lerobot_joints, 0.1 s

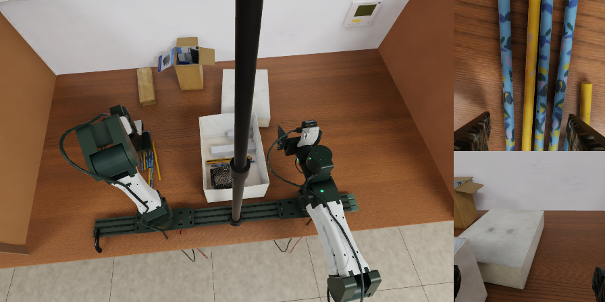R joints 6 0 0 -5 0 4, 240 -217 188, 99 12 -8, 12 -99 -5, 93. L joints 19 100 49 -28 2 11, 300 349 21, 21 4 -98, 15 -99 -1, 56. Camera -190 34 890, 46 -3 -89, -9 -100 -2
{"right_j1.pos": 6.4, "right_j2.pos": 0.3, "right_j3.pos": -0.1, "right_j4.pos": -4.9, "right_j5.pos": -0.4, "right_j6.pos": 3.5, "right_grip.pos": 100, "left_j1.pos": 19.3, "left_j2.pos": 99.9, "left_j3.pos": 49.2, "left_j4.pos": -27.6, "left_j5.pos": 1.8, "left_j6.pos": 11.3, "left_grip.pos": 60}

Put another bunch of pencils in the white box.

{"right_j1.pos": 6.4, "right_j2.pos": 0.3, "right_j3.pos": -0.1, "right_j4.pos": -4.9, "right_j5.pos": -0.4, "right_j6.pos": 3.5, "right_grip.pos": 100, "left_j1.pos": 19.4, "left_j2.pos": 101.3, "left_j3.pos": 49.2, "left_j4.pos": -26.7, "left_j5.pos": 2.0, "left_j6.pos": 11.4, "left_grip.pos": 60}
